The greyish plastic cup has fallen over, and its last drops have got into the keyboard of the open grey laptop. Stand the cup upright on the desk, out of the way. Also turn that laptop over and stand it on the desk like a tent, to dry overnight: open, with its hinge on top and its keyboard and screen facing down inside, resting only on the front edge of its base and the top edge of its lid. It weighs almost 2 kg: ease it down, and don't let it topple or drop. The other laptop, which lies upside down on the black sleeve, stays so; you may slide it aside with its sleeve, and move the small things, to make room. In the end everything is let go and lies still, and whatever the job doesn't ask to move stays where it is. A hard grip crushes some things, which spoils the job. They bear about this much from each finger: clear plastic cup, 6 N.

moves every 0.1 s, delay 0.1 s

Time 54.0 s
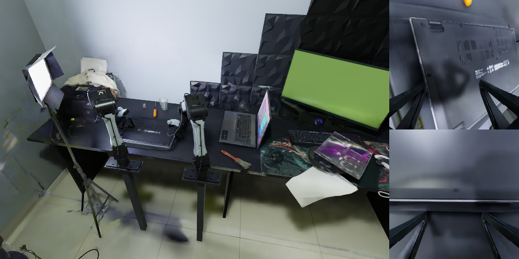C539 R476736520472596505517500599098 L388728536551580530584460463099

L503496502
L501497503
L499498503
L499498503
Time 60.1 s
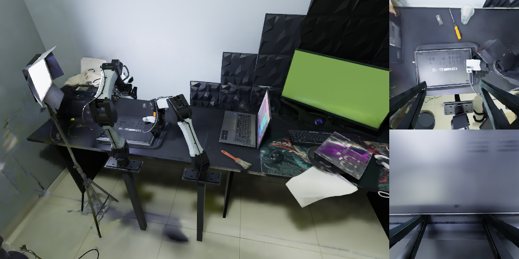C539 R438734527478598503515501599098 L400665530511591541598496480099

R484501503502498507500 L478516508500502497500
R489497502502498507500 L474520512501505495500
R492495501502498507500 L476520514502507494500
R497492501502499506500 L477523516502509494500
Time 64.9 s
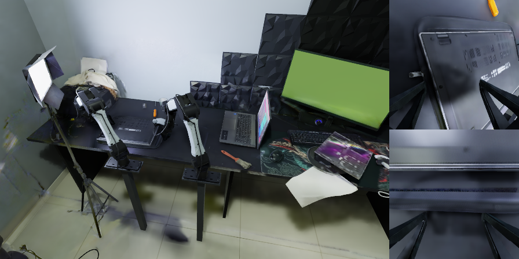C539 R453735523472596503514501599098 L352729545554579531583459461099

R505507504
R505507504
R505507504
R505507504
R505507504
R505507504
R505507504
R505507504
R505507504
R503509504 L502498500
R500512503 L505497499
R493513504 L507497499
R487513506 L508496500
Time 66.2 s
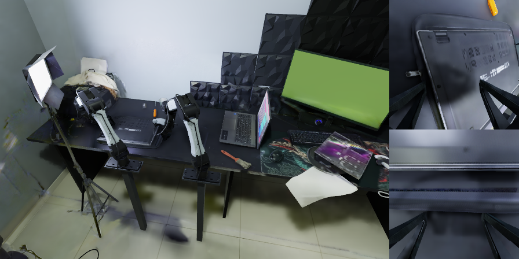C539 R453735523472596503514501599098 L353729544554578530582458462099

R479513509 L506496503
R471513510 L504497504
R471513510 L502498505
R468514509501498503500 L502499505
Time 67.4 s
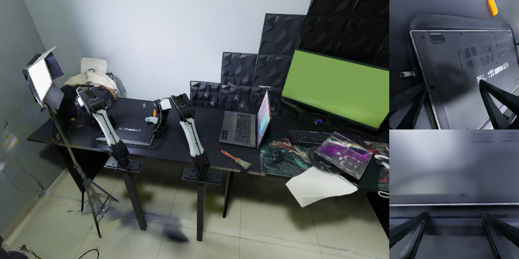C539 R439734526470595504514500599098 L354729544552579531583459463099

R495517505 L502499501
R497517504499501497500 L502499501
R499517504499501497500 L502499501
R500517504499501497500 L502499501
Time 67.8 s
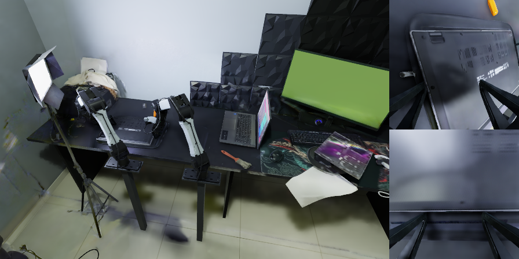C539 R437734526469595504514500599098 L354729544552579531583460463099

R501517504500501497500 L502499501
R501517504500501497500
R501517503500501497500
R501516504500501497500
R501516504500501497500
R501516503500501497500
R501516504500501497500
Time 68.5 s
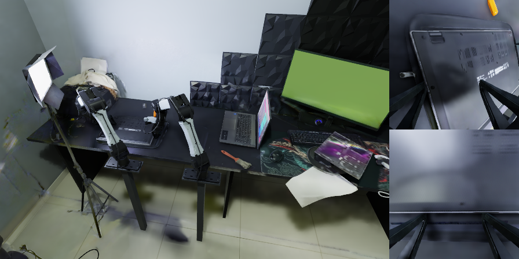C539 R437734526470595504514501599098 L354729544552579531583460462099

R501516503500501497500
R501516503500501497500
R502513503500502497500
R504511503500503497500 L500499501
R507500504502505499500 L503499500
R511490505504508500500 L506499499
R518478505507511503500 L510499498
R524465505510513505500 L514499497
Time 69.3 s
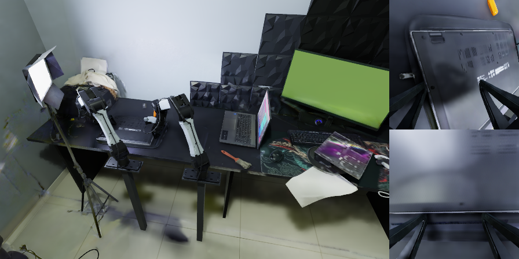C539 R438734525469595506518500598098 L355729544552580532584461461099

R524460506511512505500 L515499497
R526452511513513507500 L514499496497499497500
R528452511514513508500 L512499494497499497500
R533456506513513507500 L511500493497499496500
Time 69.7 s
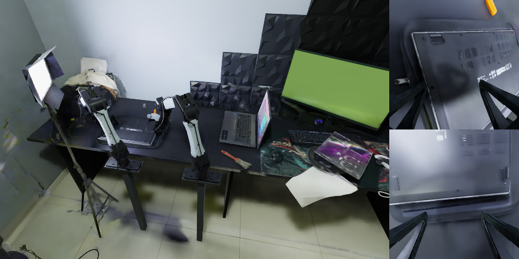C539 R444726524465593514526495596098 L357728545551580533584463460099

R536459504512513507468 L509500493496499496500
R538461503513512507468 L508500493496499496500
R539464501512512507484 L508500493496499496500
R540468499512511507500 L506495493496498496500
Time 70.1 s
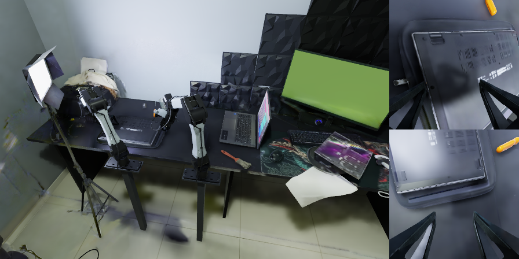C539 R456715522462588528539488591067 L358728545550580533584464459099

R540469498512511507500 L503490493496498496500
R539471497511510507500 L501486494496498497500
R539473496511509508500 L498473494496497499500
R539475495511508508500 L495461494497496501500
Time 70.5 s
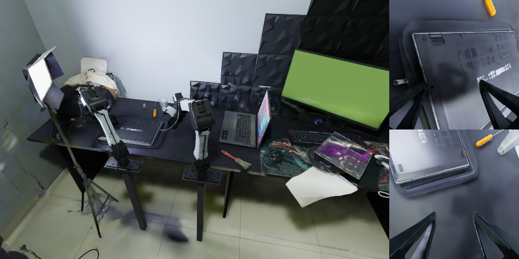C539 R468709519461584538548484586067 L358727545551580533584463460099

R538477493511507508500 L492456495498495504500
R537478492511506508500 L491456495499493508500
R536479492511505508500 L492460494498492510500
R536481491511505507500 L494463493497491511500
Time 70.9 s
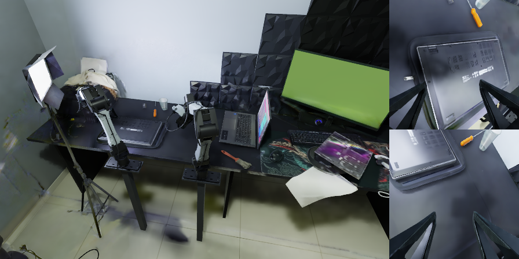C539 R483704515460577549560481578067 L361710544549580535585465461099

R535482491511504507500 L497466492497491513500
R535483490511503507500 L498468491496490514500
R535484489511503506500 L500470490496490514500
R534486487511502506500 L503473489495489514500
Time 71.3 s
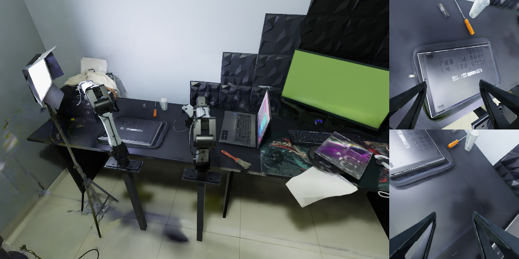C539 R496701513460570559568479571067 L368695542542582539589472463099

R533488486511502506500 L504477489495489513500
R533489485511502506500 L505478489496489513500
R519491489509499504500 L496489492496489511500
R518491489509499503500 L496490493496489511500
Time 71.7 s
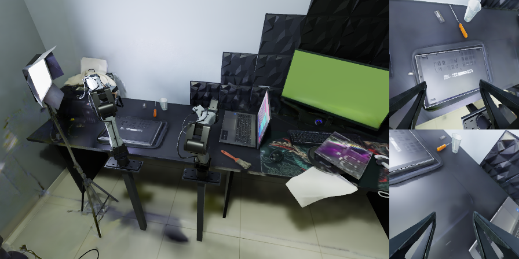C539 R509699509462563568575478562067 L377684538536585540591478465099

R522491489509500504500 L499490494495489511500
R533492486510504504500 L506485494496489512500
R522493489508502503500 L497488496498489511500
R519494489508500503500 L496485497499488512500
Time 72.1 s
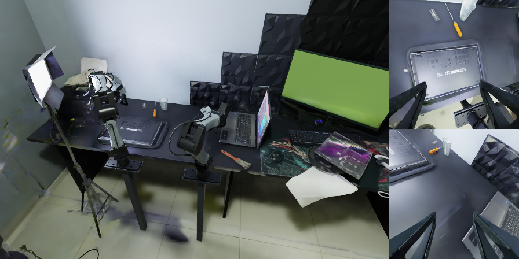C539 R520698506465556575580476555067 L386679534532587538592480467099

R523494488509501503500 L498483499500488512500
R535495486509505504500 L505478500500488513500
R523496490508503503500 L497482503501489512500
R521495491508502503500 L495481503502487512500
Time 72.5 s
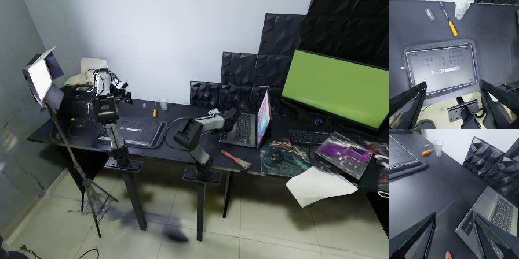C539 R530698503469551580585477548067 L395673531528588537593484468099

R525493490509503503500 L496483503501486511500
R536494487509507504500 L503481503502487512500
R526492491508504502500 L497483506503488511500
R525488492509503501500 L489486508503487510500
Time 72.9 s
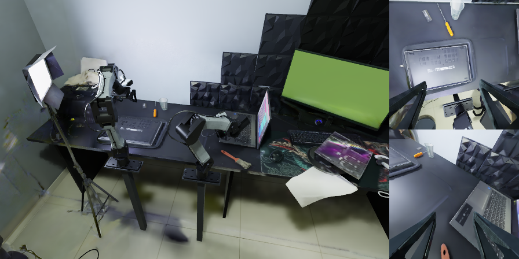C539 R539700500472546584589479541067 L402669528525590536594487469099

R529487491510505501500 L485490511503487510500
R539489488511508503500 L486490512504488510500
R529490491509506502500 L486492514504489509500
R528490492509505502500 L482493516505489509500
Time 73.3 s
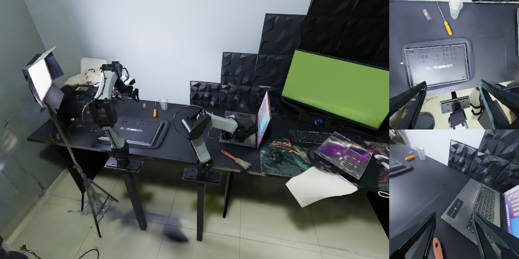C539 R551700496479539589593481531067 L405667526521591535595488472099

R532489491510506502500 L479494517505490508500
R541490488511509503500 L479494518506491508500
R532491490509507502500 L479494518506492508500
R532490491510507502500 L479494519506492508500
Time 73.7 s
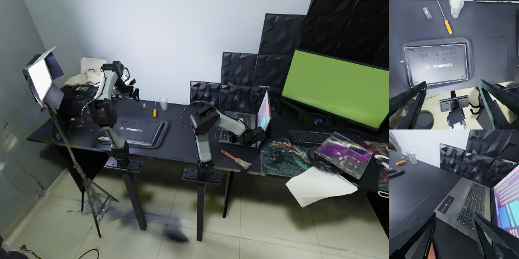C539 R561701493485533593596484521067 L405666525519591536596489475099

R536490490511508502500 L482495518506493507500
R543491488511510503500 L485498515504494506500
R536491489509509503500 L488501511502496504500
R536489490510508502500 L493501507501498503500
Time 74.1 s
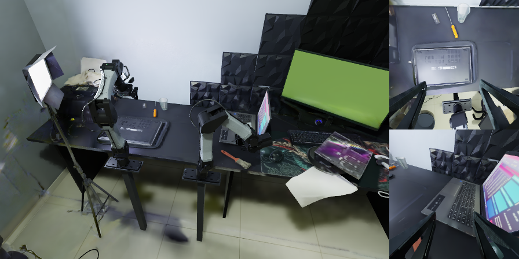C539 R572702489493526596598487511067 L401665529513591540598495479099

R540488490511509502500 L497500503
R547490487512511503500
R540490489510510502500
R539487489511510501500 L502500499
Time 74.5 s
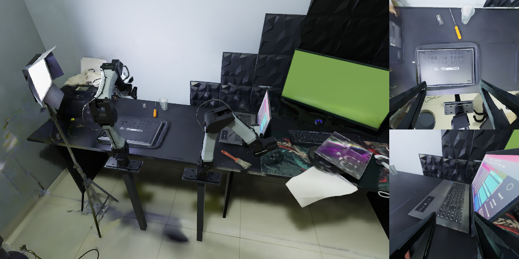C539 R583702487502518598599490500067 L400665530511590541598497480099

R540487488512511501500 L502500499
R538488487511511501500 L502500499
R533496487511511503500
R525500489510510503500
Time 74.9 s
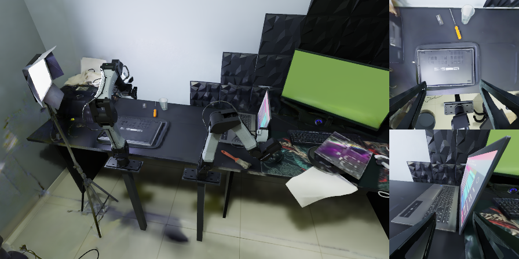C539 R593703484512509599599495488067 L400665530511590541598497480099

R516501491508508502500
R512500493505506501500
R511497495503505499500
R510502495502505500500
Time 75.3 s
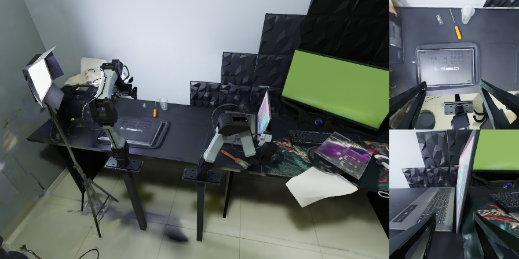C539 R596706483516504599599502484067 L400665530511590541598497480099

R508507495501505502500
R507507495500505502500
R507506495500504501500
R507507496500504501500
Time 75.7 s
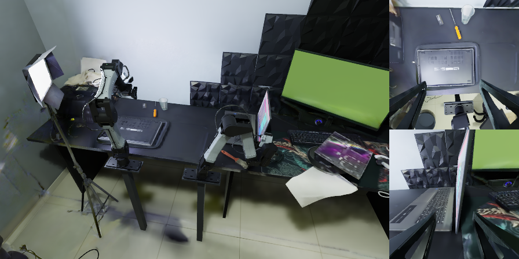C539 R597708483517503599598505483067 L400665530511590541598497480099

R507509496500504502500
R507507496500504501500
R507503495500504500500
R507500495499504499500
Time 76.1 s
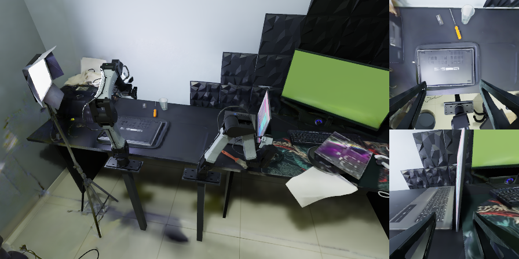C539 R597711483517504599598508483067 L400665530511590541598497480099

R507499495499504499500
R507499496499504498500
R507498496499504498500
R506498496500503498500
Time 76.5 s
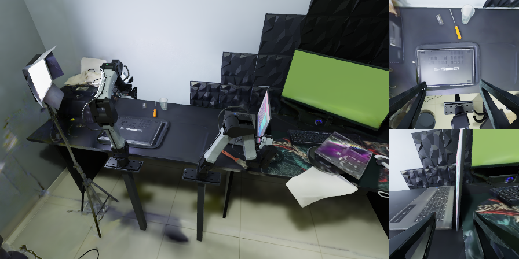C539 R597712483518504598598509482067 L400665530511590541598497480099

R505497497500502498500
R503497498
R502498499
hold
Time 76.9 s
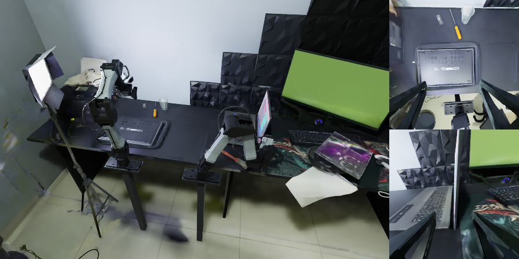C539 R598711483520504598598507480067 L400665530511591541598497480099

hold
hold
hold
R502500505500500500495
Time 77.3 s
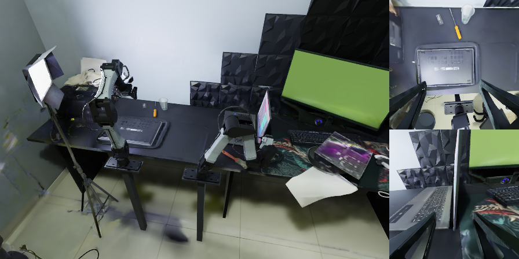C539 R599711483520504598598507480067 L400665530511591541598497480099

R503501510
R505502520500500500490
R506505528500500501493
R505505527
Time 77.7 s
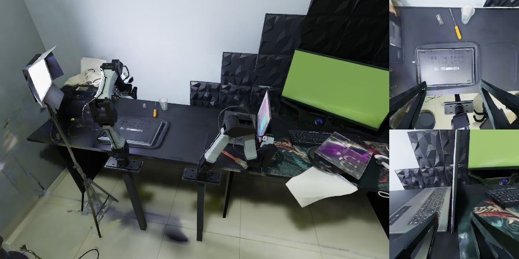C539 R600711486520504598598506480055 L400665530511591541598497480099

R505505523500501501492
R506504518500502501492
R506504517
R505505516
